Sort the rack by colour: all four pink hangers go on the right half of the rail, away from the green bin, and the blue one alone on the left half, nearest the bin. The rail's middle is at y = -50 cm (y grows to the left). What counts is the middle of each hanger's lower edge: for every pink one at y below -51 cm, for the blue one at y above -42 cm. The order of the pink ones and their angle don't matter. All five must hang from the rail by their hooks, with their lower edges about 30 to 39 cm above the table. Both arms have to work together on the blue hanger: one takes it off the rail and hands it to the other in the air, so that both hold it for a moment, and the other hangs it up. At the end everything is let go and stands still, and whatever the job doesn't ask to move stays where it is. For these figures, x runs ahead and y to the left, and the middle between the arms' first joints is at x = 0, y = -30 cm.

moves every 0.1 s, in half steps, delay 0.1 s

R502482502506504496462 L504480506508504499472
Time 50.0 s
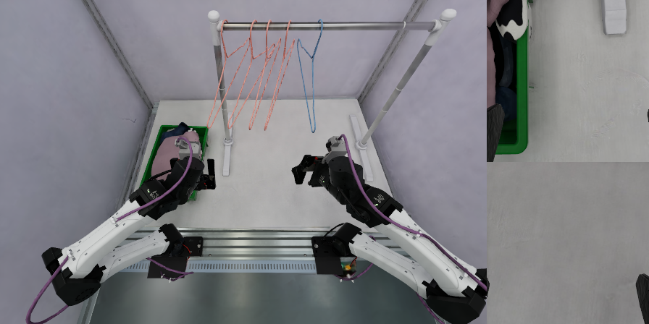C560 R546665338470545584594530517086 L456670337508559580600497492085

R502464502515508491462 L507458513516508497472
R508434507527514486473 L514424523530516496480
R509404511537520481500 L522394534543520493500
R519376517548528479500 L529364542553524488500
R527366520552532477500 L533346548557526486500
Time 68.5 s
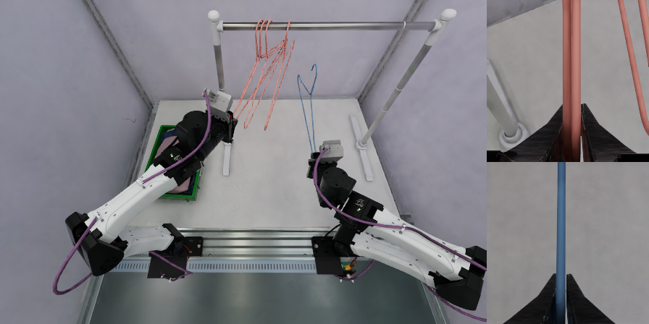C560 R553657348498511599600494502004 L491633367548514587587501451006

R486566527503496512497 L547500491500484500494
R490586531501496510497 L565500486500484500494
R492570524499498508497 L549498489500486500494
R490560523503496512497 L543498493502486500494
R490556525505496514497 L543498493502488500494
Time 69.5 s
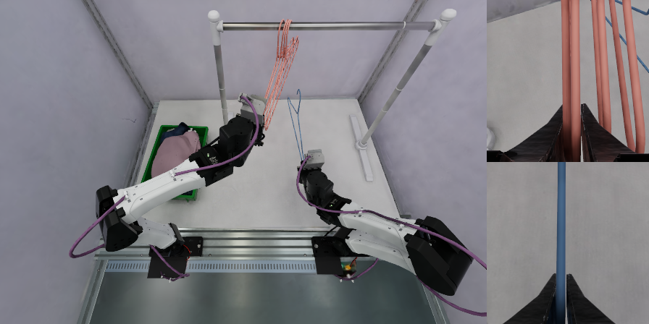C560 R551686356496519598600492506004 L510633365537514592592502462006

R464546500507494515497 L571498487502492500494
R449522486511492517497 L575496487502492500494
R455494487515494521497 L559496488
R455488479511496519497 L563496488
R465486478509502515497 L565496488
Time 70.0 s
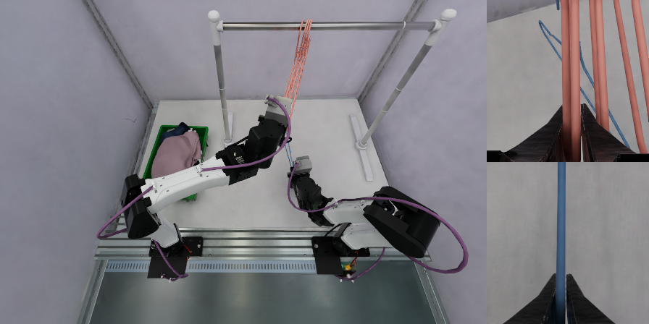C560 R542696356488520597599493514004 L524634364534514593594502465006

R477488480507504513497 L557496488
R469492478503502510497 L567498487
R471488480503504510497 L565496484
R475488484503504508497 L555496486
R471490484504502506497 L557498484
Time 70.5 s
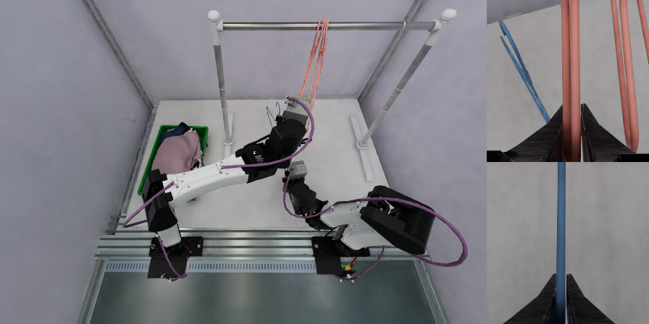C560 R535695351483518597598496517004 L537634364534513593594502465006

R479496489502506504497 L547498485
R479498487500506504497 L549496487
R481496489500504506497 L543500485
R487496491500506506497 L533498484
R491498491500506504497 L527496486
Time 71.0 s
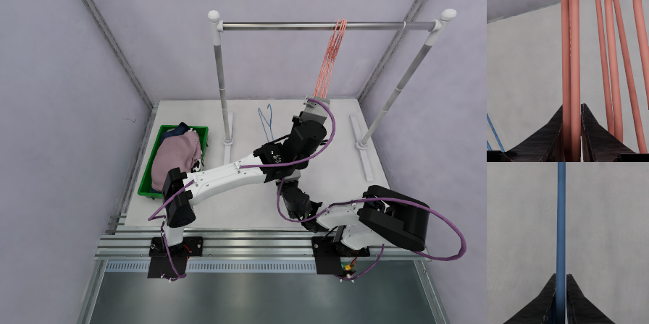C560 R529694348481517597598497520004 L547634364534513593594502465006

R489498491500504504497 L523496488
R491498491 L521496487
R492500493500506504497 L519496485
R492500493500506504497 L519496485
R490500493 L519496485
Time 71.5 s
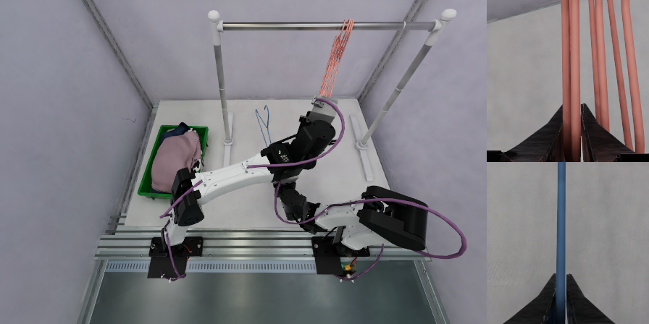C560 R526694346480517596598497521004 L551634364534513593594503466006

R496500496502506504497 L515496485
R500500498502506502497 L509498487
R504500500502506504497 L505496486
R504494502502506504497 L503496486
R504494502502506506497 L503496486
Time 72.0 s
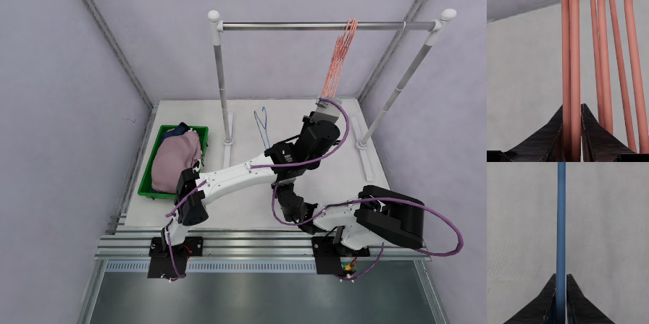C560 R524695345480518596598496521004 L553634364534513593594503466006

R504494500502506504497 L503496486
R504494502502506504497 L503496486
R504494502502506506497 L503498486
R502494502502506506497 L503496488
R502494502502506506497 L503498492
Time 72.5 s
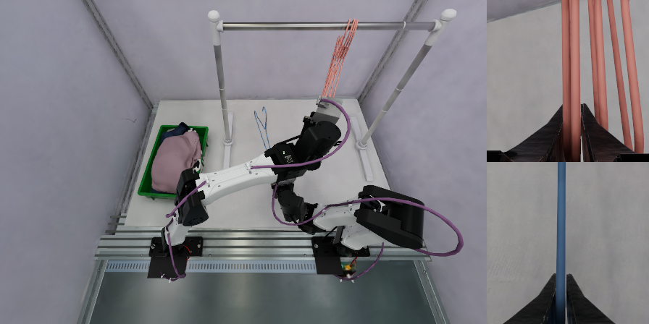C560 R525695345480518596598496521004 L553634363533513593594503466006

R504494502502506504497 L502500494
R502494500502506504497 L502500494
R504494500502506504497 L502500494
R504494502502506506497 L502500494
R502494502502504504497 L502500494
R502494500502504504497 L502500494
R502494500502504504497 L502500494
R504494500502506504497
R502494500502504504497
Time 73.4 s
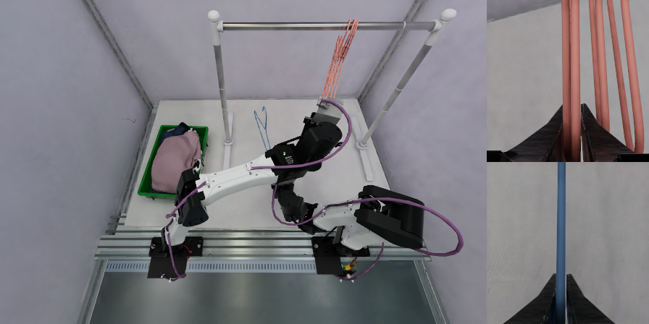C560 R524695345480518596598496521004 L553634362533513593594503466006

R502494500502504506497
R504494500502504504497
R504494500502504504497
R502494500502504504497
R502494500502504504497
R502494500502504504497
R504494500502504504497
R504494502502506504497 L500502498500500500540
R504494502502504504497 L498502498500500500540
R502494502502504504497 L498502496500500500538
R502496500502504504497 L494502498500498500507
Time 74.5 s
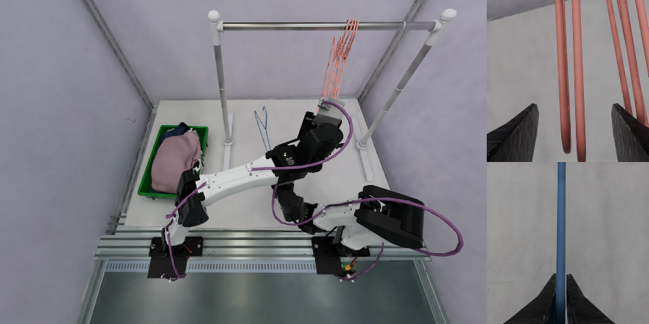C560 R525695345480518596598496521004 L554633361534513593594503465044

R502496500502504504497 L483502481
R502494500502504506497 L475500460
R502494500502504504497 L447502452502498498500
R502496500502504504497 L417486454507498492500
R502496500502504504497 L408460474509496485500
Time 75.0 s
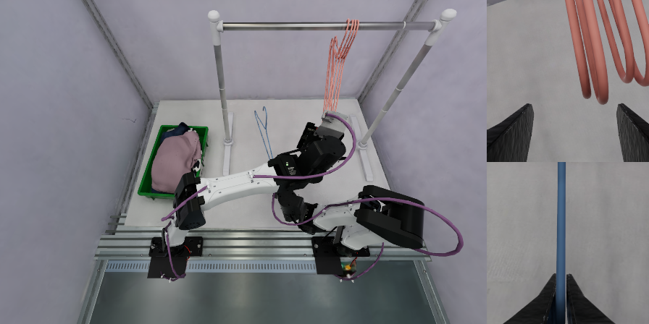C560 R525695345480518596598496521004 L553641354535517592592508463049

R502496500502504504497 L403440513514494477500
R502496500502504504497 L409444542516496475500
R502494500502504506497 L406474558517498483500
R502496500502504506497 L428484553513498489500
R500496502 L432482551515502489500
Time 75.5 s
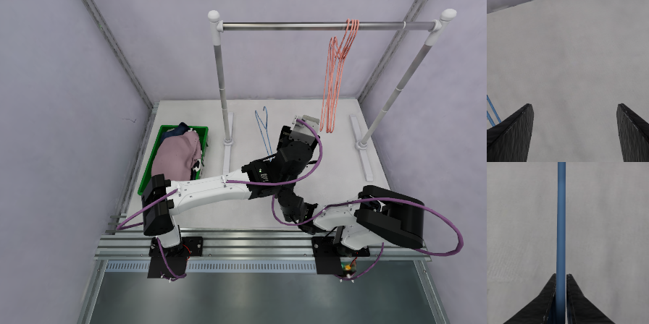C560 R525694345481518597598497520004 L537639355535511593593504465049

R500496502 L435476546515506487500
L421482547517508487500
L433472542515506487500
L431474543517506485500
L435480540519508485500
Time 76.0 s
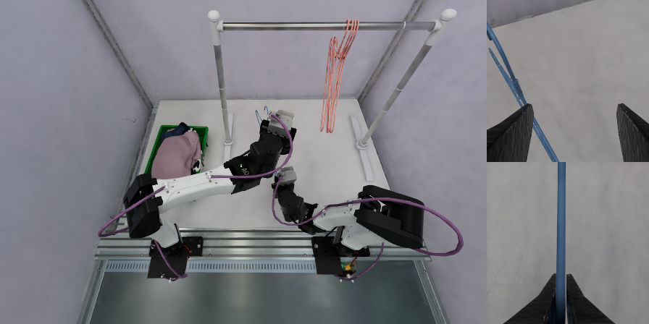C560 R525694346481517597598497519004 L525640364535506594594503465049

L425496543519510489500
L439488536517506489500
L450500531517506489500
L462518521517508489500
L462542521515510491500
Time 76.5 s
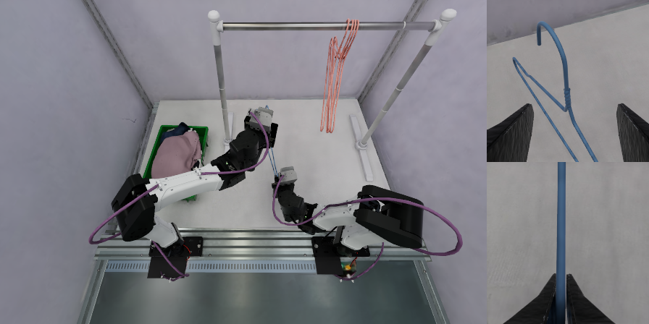C560 R525694346482517597598499519004 L515644372537500593593502463049

L470556524513506491500
L482556525513504491500
L501566518513504491500
L514560529510504495500
L513538541508502495500
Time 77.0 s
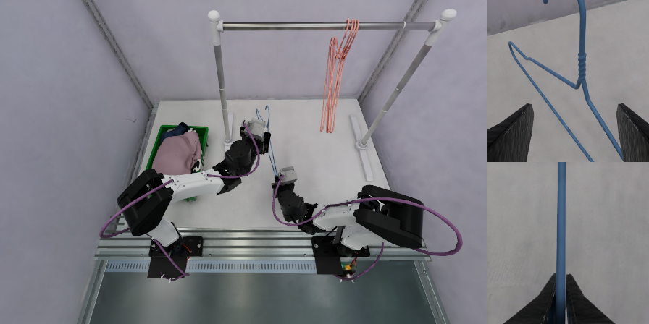C560 R525694346482516597598499519004 L513659375539498592592501461049

L513510547511502493500
L509486547513500491500
L509466545513500489500
L507466539513500491500
L504470534511500493500
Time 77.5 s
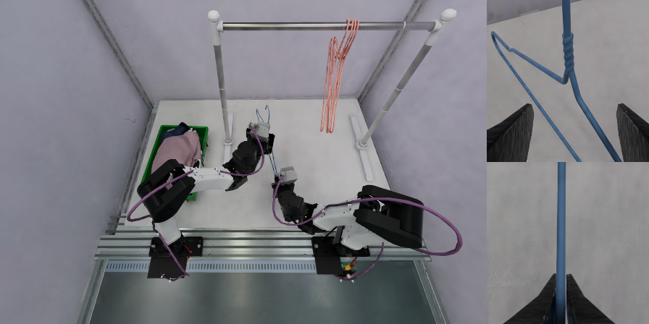C560 R525694346482516597598499519004 L517667382540498592592501460049

L500476530508500495500
L498480528508500497500
L498480528506500496500
L498482528506500496500
L496486526506500496500
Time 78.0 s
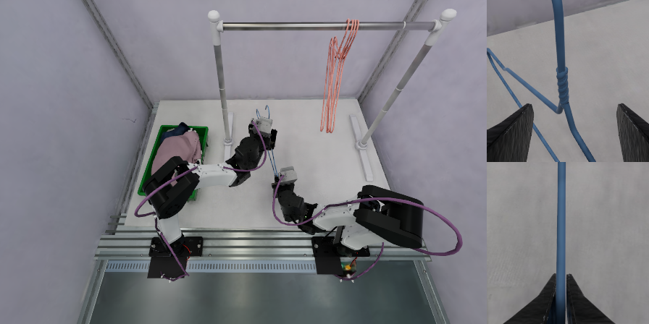C560 R525694346482516597598499519004 L519665385540495592592500460049

L493490520
L491490515
L489486513
L489484513
L489484513
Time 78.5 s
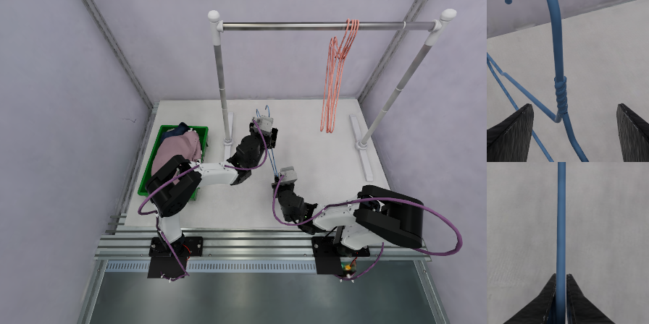C560 R525694346482516597598499519004 L520666387540495591591500460049

L489482513506500498500
L489484513506500498500
L489484513506500498500
L489484511
L489484511
L489484513506498498500
L489484513
L489484513
L489486511
L487486511
L489486511
L491486509
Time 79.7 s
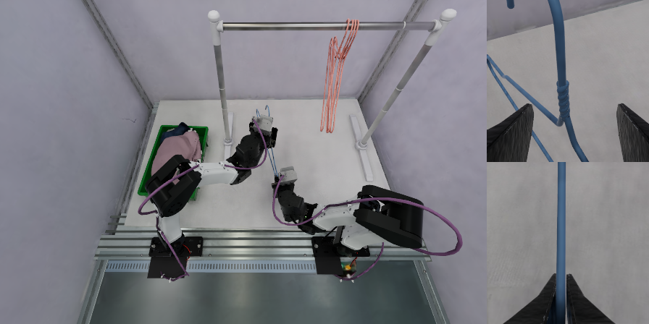C560 R525694346482516597598499519004 L520665387540495591592501460049

L491486509
L491486507
L491486507
L491486507
L491486507
L491486507
L493486508
L496488504
L500492502
L502494500
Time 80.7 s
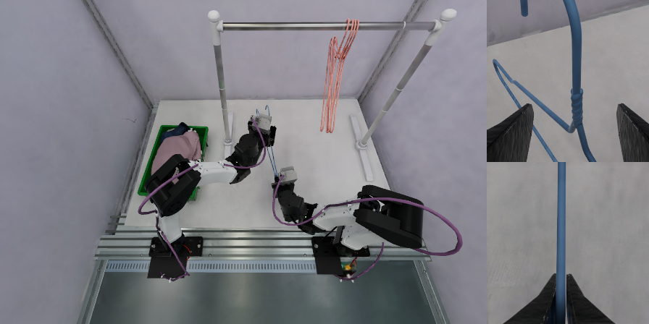C560 R525694346482516597598499519004 L519664388539494592592501461049

L500494500
L500496500
hold
L500496500500502498460
L500496500500502498460
L500496500500502498462
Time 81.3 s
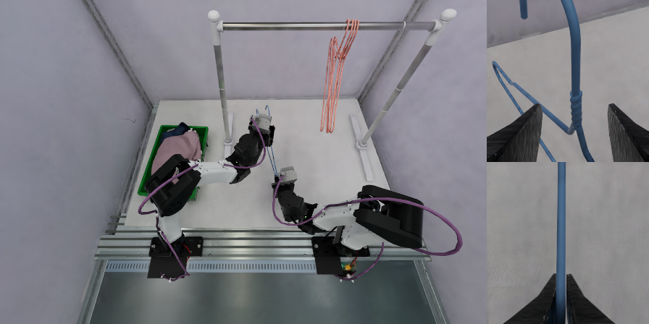C560 R525694346482516597598499519004 L519664388540493591592501460024

L500496498500500498489
L498496500500498498492
L498498500500498498493
L498498500500498498493
hold
L498498500
L498496500
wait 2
R502500498500500498540
R502500496500500498540
R502500494500500498540
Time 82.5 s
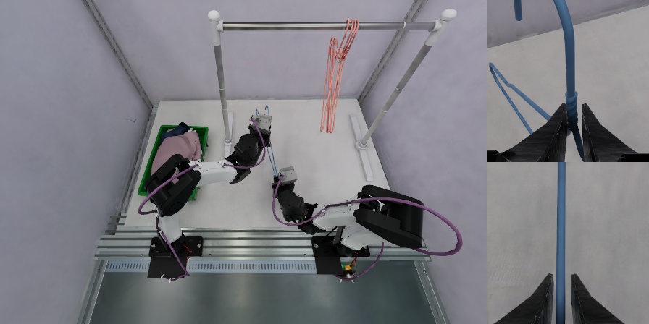C560 R525694346481516597598499519025 L519664388541493591591501459007

R503500492500500500520
R507496482500500500515
R510494473500502500507
R518490449 L498468498
R527490430 L496438494504502500493
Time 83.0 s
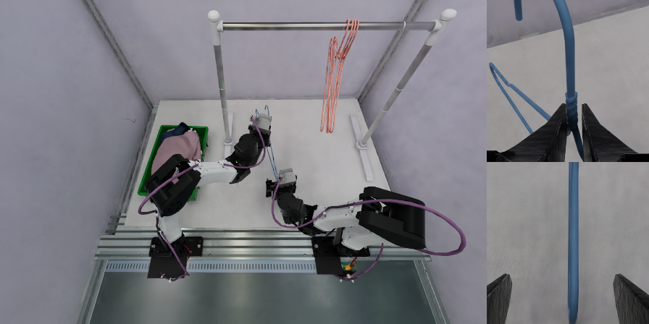C560 R523693343480516597598498521059 L519664388540493591592501460007

R534498436 L495410492
R543510451498508494500 L491386487506502500493
R546522469497512490500 L491378485506502500493
R542526477497510488500 L491410485504502504493
R535524484497508492500 L491428485501502508493
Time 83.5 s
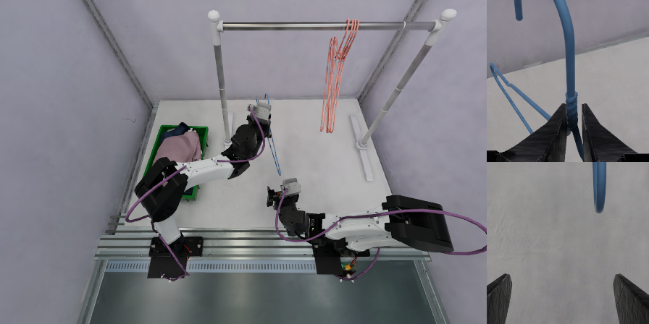C560 R524689332478515596598501522059 L518647388539487591592499460007

R530518494498506494500 L493438485499502512493
R526516500498506496500 L495428486499502514493
R522514500500504496500 L495430484501502510493
R522514500500504496500 L493420479501502508493
R522514500 L494422478501504510493
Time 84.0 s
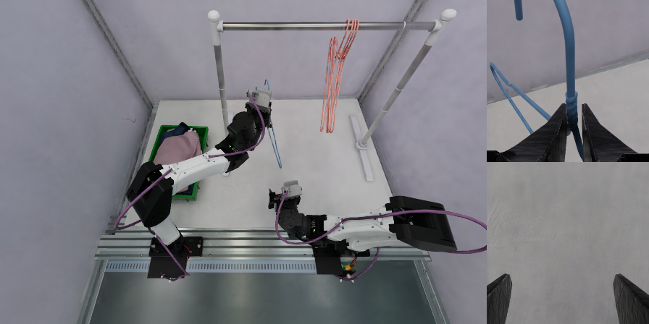C560 R525689331479516597598500521059 L517633388539485591592500460007

R520514499 L496416478501504512493
R520514499 L496432478501504510493
R520514499 L496430476501504510493
R520514499 L496428476499504510493
R520514499 L498418476499504512493
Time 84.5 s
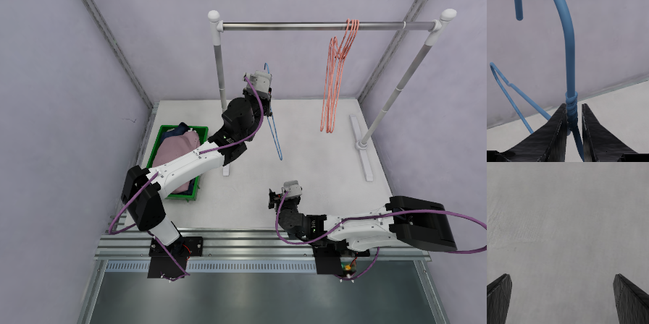C560 R525690331480516597598500521059 L516618387539483590592502460007

R518512499 L498432478501504510493
R510504501 L496436478501504512493
R504498500 L498444478499504514493
L500430478499506514493
L501442480499506512493
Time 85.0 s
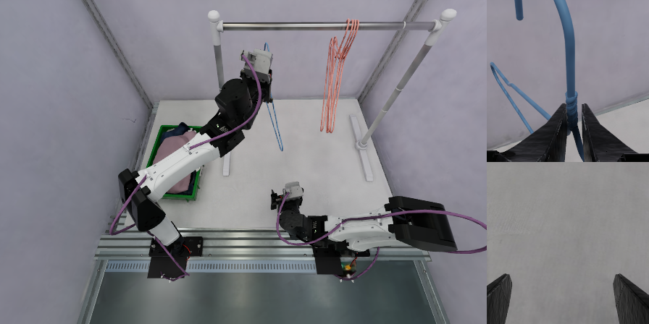C560 R528692331481516597598497520059 L515600385539479590592503460007

L507454484497506514493
L515470491495506520493
L521466493493506522493
L522482496493506520493
L516500523493506520493
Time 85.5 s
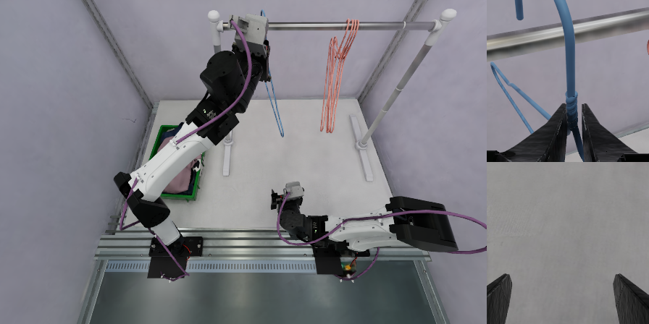C560 R528691331481516597598498519059 L512580382538473588592502461007

L512520555491506521493
L516532561491506521493
L511558573489506521493
L511578567489508519493
L513564547491510515493
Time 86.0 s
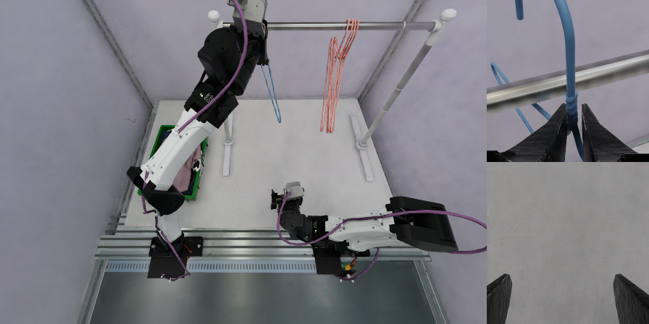C560 R528691331481516597598499519059 L511577391538475589592505462007

L517568537493510512493
L520572531493510510493
L522576528493508508493
L513550515498508504493
L504522506502506498493
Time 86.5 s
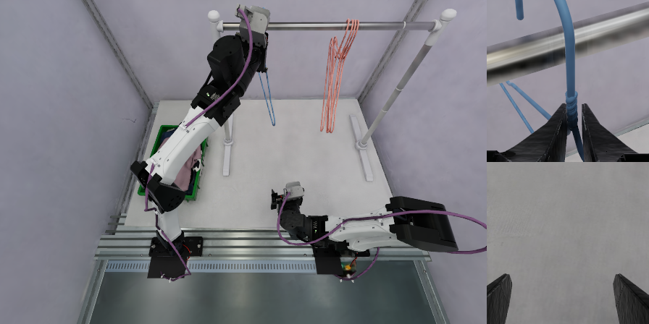C560 R528691331481516597598498519059 L512590399541482589591510460007

L500508500504506496493
L498506496504506496493
L496506494504506496493
L495504492502506496493
L493502491502506498493
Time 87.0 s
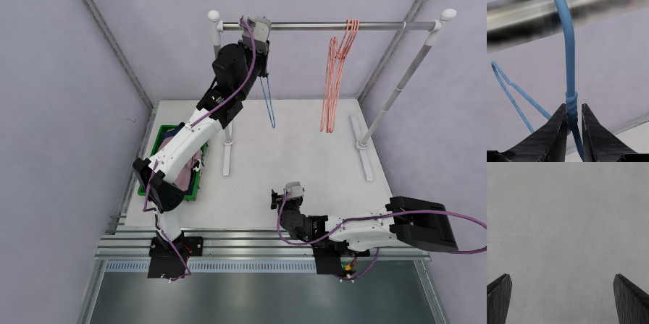C560 R528691331481516597598498519059 L513595401542482589591510459007

L492508493
L492508493
L495508492
L494506494
L495506492
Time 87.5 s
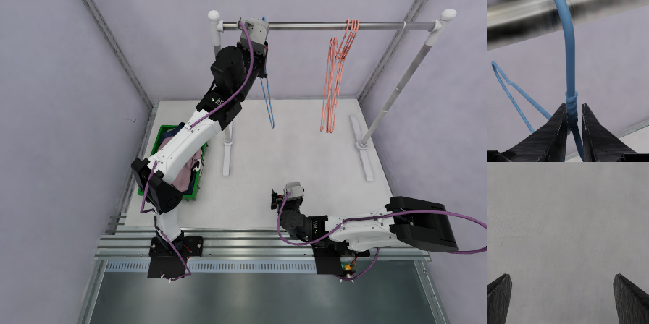C560 R528691331481516597598498519059 L513595401543479588590509458007

L495506492
L495508492
L495508492
L495508492
L495506492
L495508492
L496506494
L498506494
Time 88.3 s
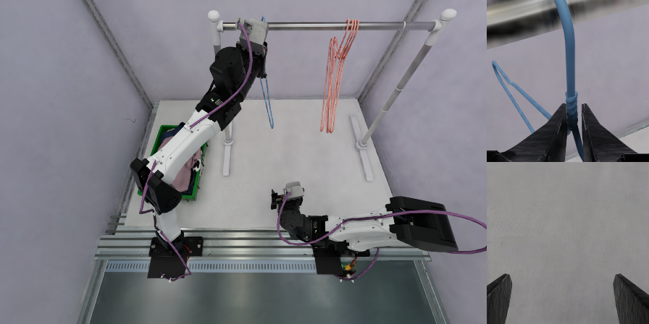C560 R528691331481516597598498519059 L513595401543479588590509458007

L498506494
L498506494
L498506494
L498506494
L498506494
L498506494
L500506496
L500506498
L500506498
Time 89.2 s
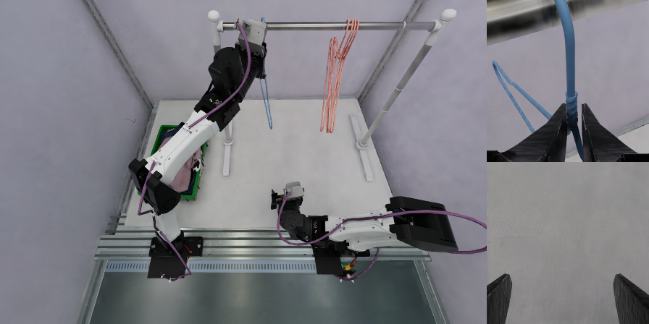C560 R528691331481516597598498519059 L512595401544480588590509457007

L500506498
L500506498
L500504498
L500504500
L500504498498500500533
L500504496498500500533
L498504494498500500528
L499502492
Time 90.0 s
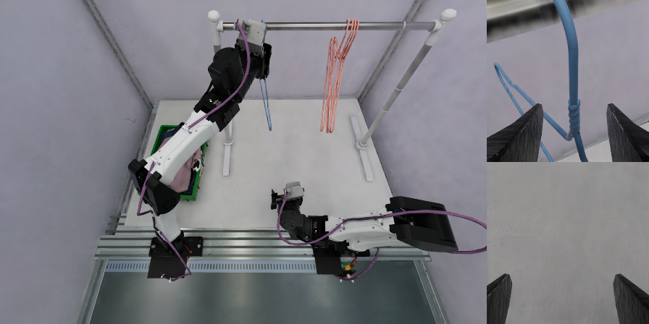C560 R528691331481516597598498519059 L512595400544480588590509457038

L490498475
L483494461
L472490442
L466480436
L472480436
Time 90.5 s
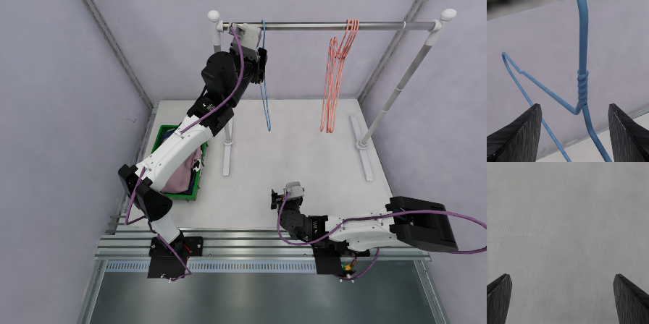C560 R528691331481516597598498519059 L508595395544481588590509457039

L482486447
L492500465
L498512478
L501518484496496506500
L501518486496496506500
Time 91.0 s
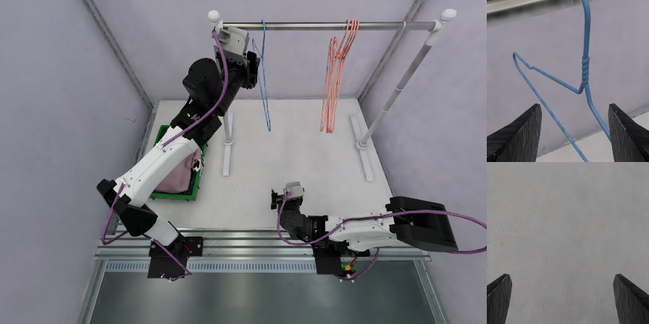C560 R528691331481516597598498519059 L503590385544478587590508456039

L499512484498498506500
L499510484498498506500
L499512486498498506500
L501514486496498506500
L503518490496496506500
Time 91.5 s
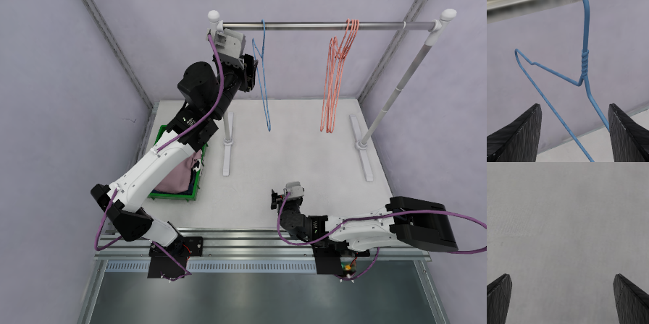C560 R528691331481516597598498519059 L501589381544477587590507456039

L506520496495496508500
L508522501495496508500
L510522505495498508500
L510522505495498508500
L510522505495498508500
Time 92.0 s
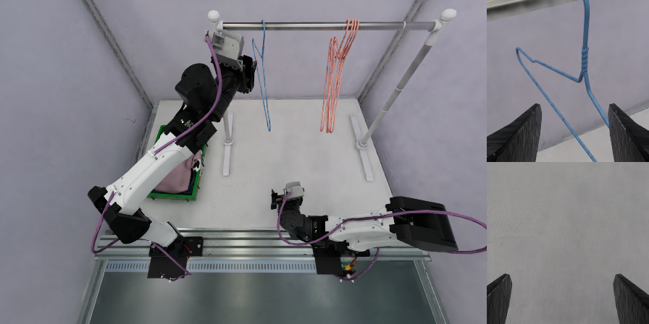C560 R528691331481516597598498519059 L501589380544477587590507457039

L510520505495498508500
L510520505497498508500
L510520505497498508500
L510518505498498506500
L508518505498498506500
L508516505498498506500
L508516505498498506500
L508514505498498506500
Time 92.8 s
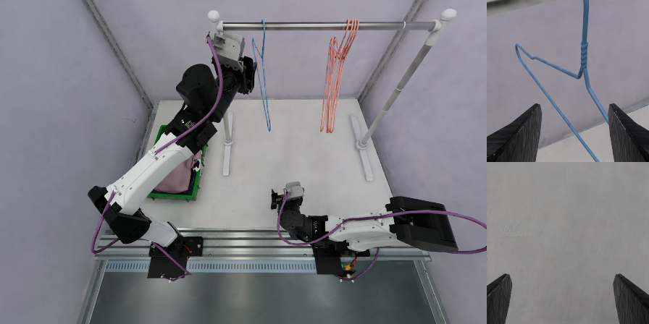C560 R528691331481516597598498519059 L501589380544478587590507457039

L508514505498496506500
L508514505498496506500
L508514505498498506500
L508514503498498506500
L508514503498498506500
L508514505498498506500
L508514503498498506500
L508514503498498506500
L508514505498498506500
L508514503498498506500
L508514503498498506500
L508514505498498506500
L508514503498498506500
L508514505498498506500
L508514505498498506500
L508514505498498506500
L508514505498496506500
L508514505498496506500
L508514503498498506500
L508514505498498506500
L508514505498498506500
L508514505498498506500
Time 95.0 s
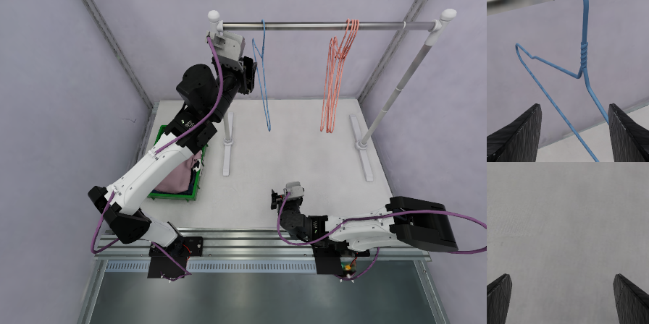C560 R528691331481516597598498519059 L501589380544478587590507457039

done
